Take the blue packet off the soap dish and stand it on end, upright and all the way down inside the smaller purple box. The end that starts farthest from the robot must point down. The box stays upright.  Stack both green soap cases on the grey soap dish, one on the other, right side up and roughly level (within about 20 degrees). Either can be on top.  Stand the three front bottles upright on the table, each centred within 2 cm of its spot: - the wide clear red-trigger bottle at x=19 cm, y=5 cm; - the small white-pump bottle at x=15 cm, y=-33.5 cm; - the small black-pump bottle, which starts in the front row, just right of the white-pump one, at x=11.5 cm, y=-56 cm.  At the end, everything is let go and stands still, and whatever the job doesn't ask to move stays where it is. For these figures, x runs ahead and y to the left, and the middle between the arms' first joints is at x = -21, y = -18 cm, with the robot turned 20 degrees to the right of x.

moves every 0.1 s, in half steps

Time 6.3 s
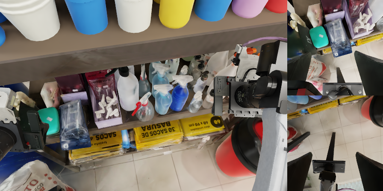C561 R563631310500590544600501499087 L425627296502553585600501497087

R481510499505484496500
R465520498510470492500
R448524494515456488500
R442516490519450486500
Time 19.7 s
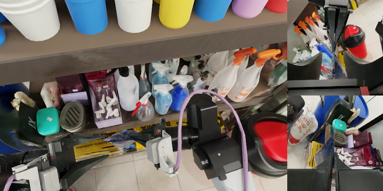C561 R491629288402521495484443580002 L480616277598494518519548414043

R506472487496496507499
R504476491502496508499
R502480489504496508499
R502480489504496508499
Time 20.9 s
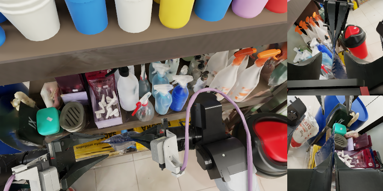C561 R492626287402518493484443581002 L479616277598494519519548414043

hold
L508508503501504498500
L516516508502508494500
L522524515497510491504
L521528522490510490500
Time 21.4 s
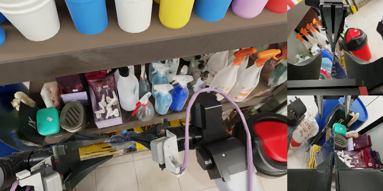C561 R492626287402518493484443580002 L482617277599489511516555418045

L521530526482508490505
L516530526481506492500
L514526522483506493500
L509516516485502497500
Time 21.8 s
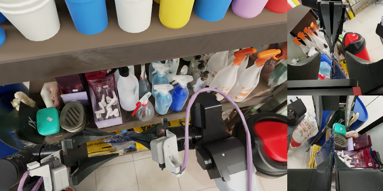C561 R492626287402518493484443580002 L485620279599485506513553416049

L509516516485502497500
L509514516491502496500
L512516518489504495500
L512520518486504495500
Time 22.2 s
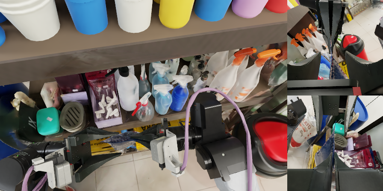C561 R492626287402518493484443581002 L486622280599483504512552415049

L509516516487502498500
L505512513488500499500
L502504511491498499500
L500504510494498498500
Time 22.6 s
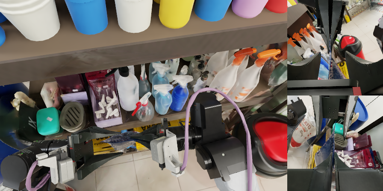C561 R492626287402518493484443581002 L487623281599483503511550414049

L500504510494498498500
L500504510493498500500
L500504510493498500500
L499500504
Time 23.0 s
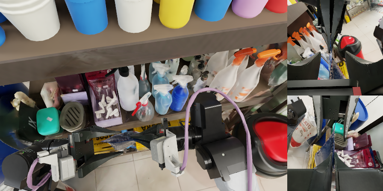C561 R492626287402518493484443581002 L487624282598483503511548413049

hold
hold
hold
hold
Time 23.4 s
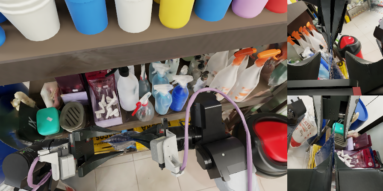C561 R492626287402518493484443580002 L487624282598483504512547412049

L500498500503500499460
L500498500503500499460
L500498500503500499468
L499500497502502501490
